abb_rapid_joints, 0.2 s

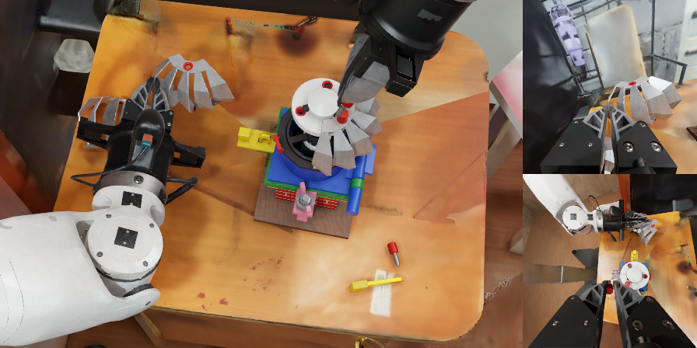R joints 12 -55 -24 -77 56 37 66, 434 -77 311, -21 41 -89, 96 -10 -28, 11. L joints 35 -55 22 -78 -63 -22 54, 547 144 130, 96 -9 -26, -17 -94 -29, 1. Camera 95 19 924, 39 -1 -92, -2 -100 0
T_ROB_R: MoveAbsJ [11.9,-55.2,-23.6,-77.3,55.6,36.8,66.1], vmax, fine, tool0;
T_ROB_R: g_MoveTo 10.6;
T_ROB_L: MoveAbsJ [35.3,-55.4,22.1,-78.5,-62.7,-21.5,54.0], vmax, fine, tool0;
T_ROB_L: g_MoveTo 1.4;

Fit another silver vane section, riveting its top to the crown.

T_ROB_R: MoveAbsJ [12.6,-56.4,-23.9,-77.6,54.4,37.0,65.8], vmax, fine, tool0;
T_ROB_R: g_MoveTo 0.0;
T_ROB_L: MoveAbsJ [34.1,-52.5,23.0,-82.6,-60.9,-21.8,53.3], vmax, fine, tool0;
T_ROB_L: g_MoveTo 0.0;
